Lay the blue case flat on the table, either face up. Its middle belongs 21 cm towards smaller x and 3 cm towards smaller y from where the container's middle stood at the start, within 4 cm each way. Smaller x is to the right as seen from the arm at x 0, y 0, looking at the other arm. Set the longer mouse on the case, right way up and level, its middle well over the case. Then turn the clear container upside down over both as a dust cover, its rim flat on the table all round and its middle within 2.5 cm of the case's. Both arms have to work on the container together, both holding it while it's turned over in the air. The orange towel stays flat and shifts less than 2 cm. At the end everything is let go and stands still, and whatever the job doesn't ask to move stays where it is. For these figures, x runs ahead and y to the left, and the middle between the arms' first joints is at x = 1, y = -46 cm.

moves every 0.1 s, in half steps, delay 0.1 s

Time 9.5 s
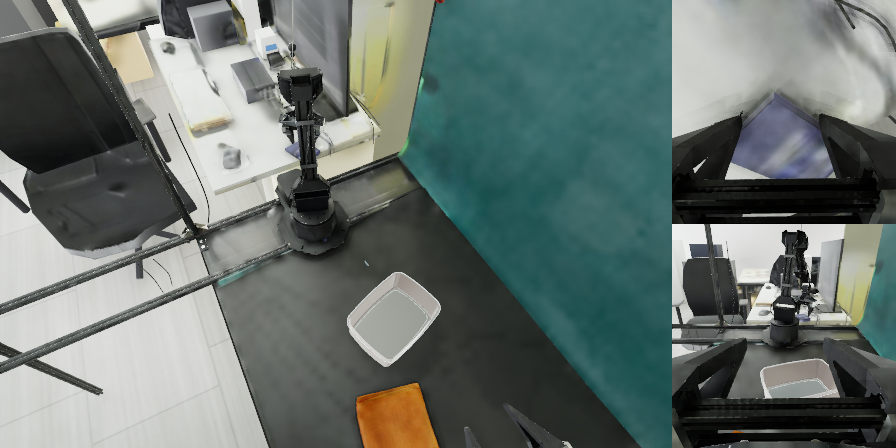C555 R554655272455485588589496545063 L471737506499600501599501488063

L507466517
L524444495485498510500
L538430472474496521500
L551462438463494547500
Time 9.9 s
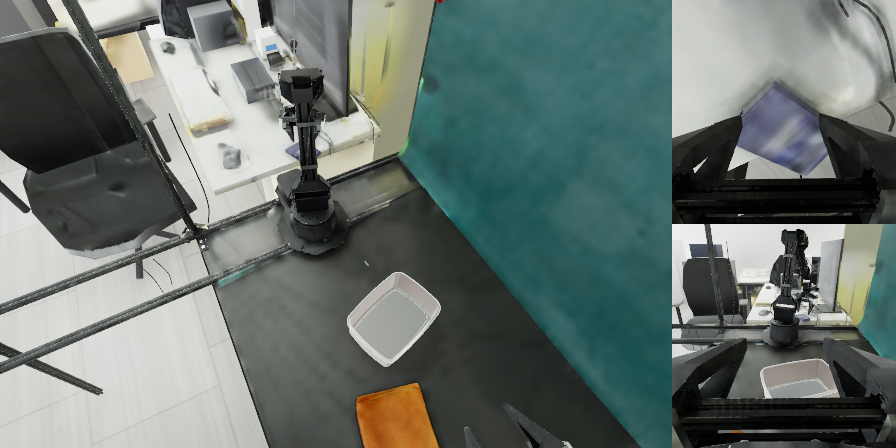C555 R554655272455485588589496545063 L472731504496600494600504491063

L550496421459494570500
L539508426473498587500
L524512432482502594500
L515498457503510594500
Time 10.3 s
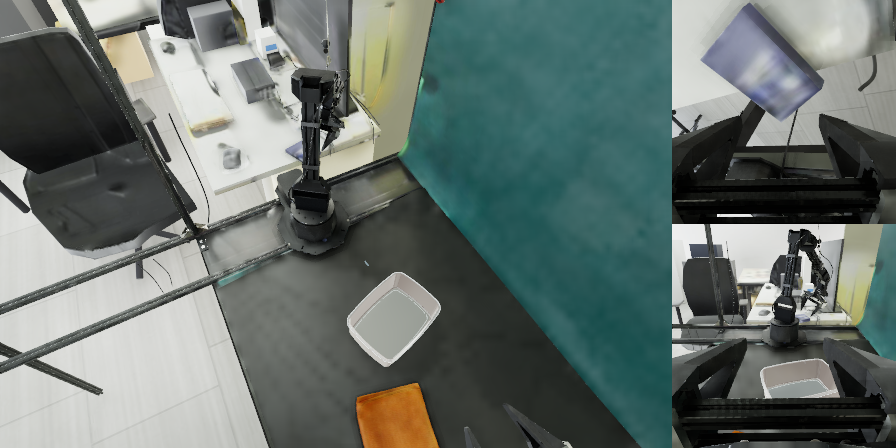C555 R554655272455485588589496545063 L480728492458587476590542495063

L513486473519514594500
L519478492529520581500
L522476502533526571500
L519482503527522550500
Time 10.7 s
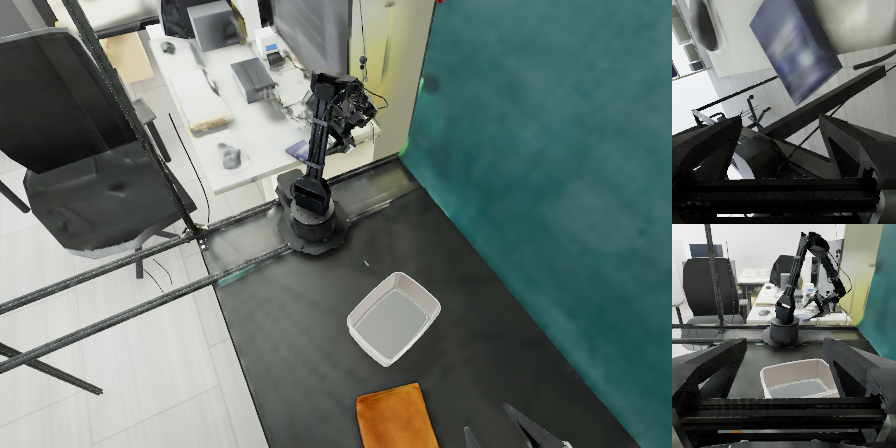C555 R554655272455485588589496545063 L483725488419557490558582500063

L514486503521518535500
L505494502510510520500
L500502500503504512500
L499506498499502509500
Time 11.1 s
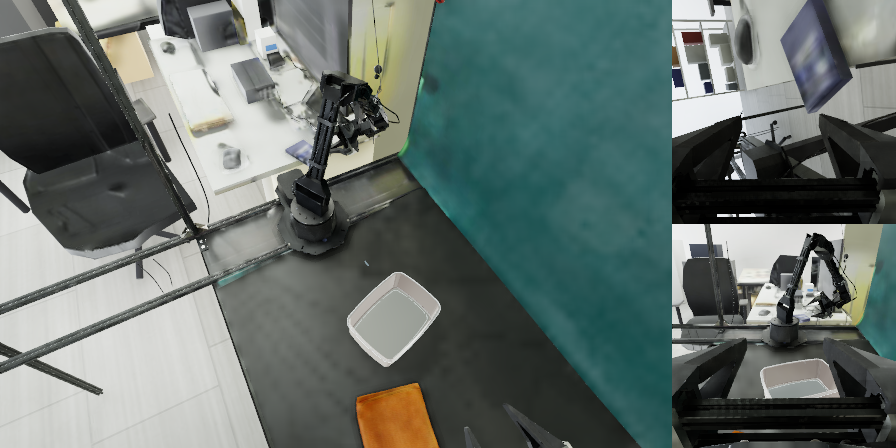C555 R554655272455485588589496545063 L486722489410544503544590506063

L498506496499500507500
L500506496499500507500
L500506496500502506500
hold
